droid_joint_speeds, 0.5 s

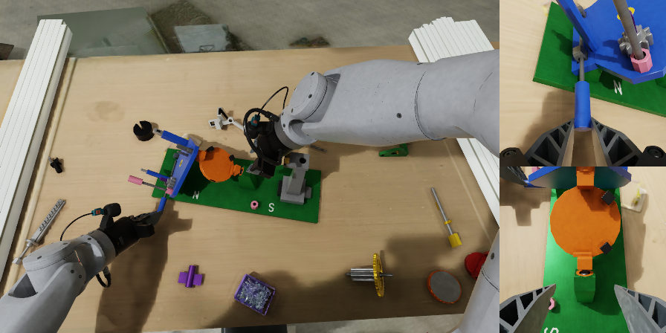R joints -137 79 111 -99 109 5 28, 429 -6 149, 10 47 -88, 97 -23 -1, 50. L joints -48 34 78 -118 -80 29 -4, 348 230 32, 62 -50 -61, -18 -84 51, 14. Camera 101 15 757, 46 -2 -89, -5 -100 0

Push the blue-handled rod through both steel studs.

[0.00, 0.00, 0.00, 0.00, 0.00, 0.00, 0.00, 0.40, -0.09, -0.01, 0.07, 0.03, -0.02, 0.01, 0.02, 1.00]
